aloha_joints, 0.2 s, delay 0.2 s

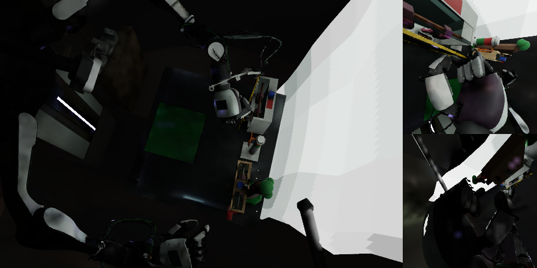R joints -66 -58 92 17 85 -11, 529 -290 184, 34 87 -35, -76 3 -65, 27, tips 19 99 73, 20 46 77, 16 74 8, 35 72 0, 51 73 -14. L joints 11 -68 86 114 -34 11, 566 118 127, 23 8 -97, 30 -95 -1, 0, tips 32 -81 63, 29 -53 65, 21 -72 11, 36 -69 -3, 50 -67 -14. Camera 531 -268 1162, -7 25 -97, 97 26 0
[0.195, -1.195, 1.494, 1.981, -0.590, 0.186, 0.00, 0.032, -0.081, 0.063, 0.029, -0.053, 0.065, 0.021, -0.072, 0.011, 0.036, -0.069, -0.003, 0.050, -0.067, -0.014, -1.150, -1.020, 1.613, 0.304, 1.491, -0.186, 0.28, 0.019, 0.099, 0.073, 0.020, 0.046, 0.077, 0.016, 0.074, 0.008, 0.035, 0.072, 0.000, 0.051, 0.073, -0.014]

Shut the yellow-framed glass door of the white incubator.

[0.186, -1.265, 1.610, 1.961, -0.651, 0.235, 0.00, 0.032, -0.081, 0.064, 0.029, -0.053, 0.065, 0.021, -0.072, 0.012, 0.036, -0.069, -0.003, 0.050, -0.067, -0.014, -1.150, -1.020, 1.613, 0.304, 1.491, -0.186, 0.34, 0.019, 0.098, 0.073, 0.020, 0.046, 0.077, 0.016, 0.074, 0.008, 0.035, 0.072, 0.000, 0.052, 0.073, -0.014]
